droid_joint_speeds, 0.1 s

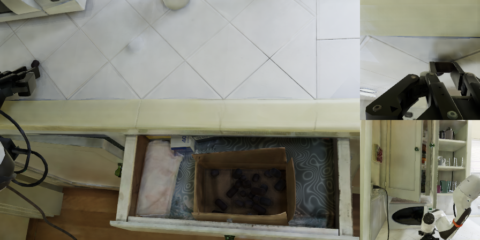R joints -7 26 13 -115 -86 149 109, 688 17 27, 54 -40 -74, 54 84 -6, 27. Camera 174 -311 711, 38 11 -92, -35 -90 -26

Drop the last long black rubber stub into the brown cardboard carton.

[-0.07, -0.33, 0.00, -0.36, -0.04, 0.10, 0.06, 1.00]
